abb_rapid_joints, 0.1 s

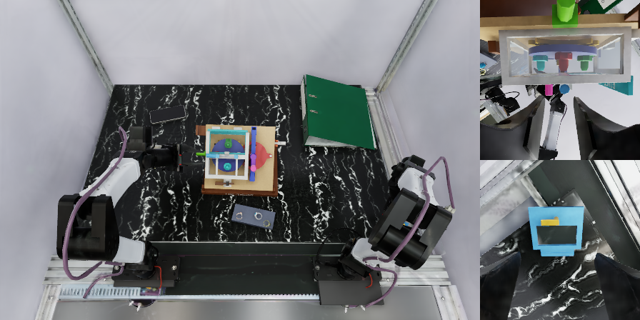R joints -35 81 44 -54 31 89, 140 -472 60, -29 -43 -86, -83 56 0, 85. L joints -2 81 46 -20 46 -90, 306 149 169, 39 -73 -56, 81 -3 59, 34. Camera -178 10 968, 51 1 -86, 0 -100 -1
T_ROB_R: MoveAbsJ [-35.0,80.7,44.3,-53.8,31.1,89.0], vmax, fine, tool0;
T_ROB_R: g_MoveTo 85.0;
T_ROB_L: MoveAbsJ [-2.2,80.8,46.1,-19.7,45.6,-90.0], vmax, fine, tool0;
T_ROB_L: g_MoveTo 34.2;

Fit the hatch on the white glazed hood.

T_ROB_R: MoveAbsJ [-36.2,81.8,42.8,-50.6,30.6,87.6], vmax, fine, tool0;
T_ROB_L: MoveAbsJ [-3.8,81.2,45.8,-16.0,44.2,-92.5], vmax, fine, tool0;
T_ROB_L: g_MoveTo 34.3;
